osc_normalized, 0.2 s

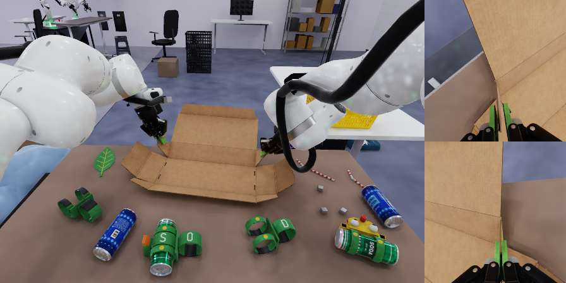R 633 -184 72, 46 39 -79, 17 -92 -36, 4. L 696 219 75, -10 -37 -93, -42 -83 37, 14. Camera -113 2 595, 84 1 -54, 2 -100 1

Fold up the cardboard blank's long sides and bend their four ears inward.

[-0.042, 0.005, 0.001, -0.030, -0.174, -0.001, 1.00, -0.043, 0.013, 0.008, 0.046, -0.062, -0.045, 0.68]
